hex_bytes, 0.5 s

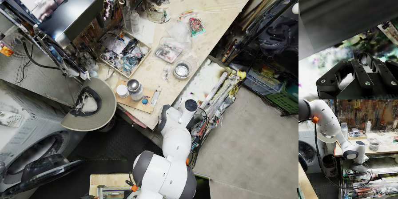R 211 1192 159, -1 100 -3, -86 -2 -51, 27. Camera 1013, 0 97 23, 100 0 0

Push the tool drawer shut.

81A81E4868157F48158B3
